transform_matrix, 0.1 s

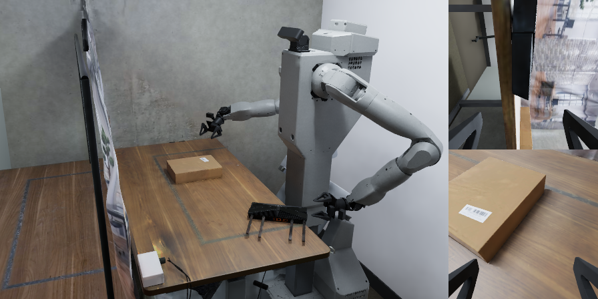R 356 -585 150, 75 46 -48, 52 -85 0, 88. L 92 223 13, 100 -8 2, -2 0 100, 76. Camera 1067 1629 908, -33 -88 -34, -94 35 0
right matrix: 0.403 0.524 0.750 0.356 0.252 -0.851 0.460 -0.585 0.880 0.003 -0.475 0.150; gripper: 0.088
left matrix: 0.076 -0.015 0.997 0.092 0.997 0.000 -0.076 0.223 0.001 1.000 0.015 0.013; gripper: 0.076

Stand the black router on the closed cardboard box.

right matrix: 0.403 0.525 0.749 0.356 0.252 -0.851 0.461 -0.585 0.880 0.003 -0.476 0.150; gripper: 0.089
left matrix: 0.069 -0.002 0.998 0.110 0.998 -0.002 -0.069 0.223 0.002 1.000 0.002 0.011; gripper: 0.075
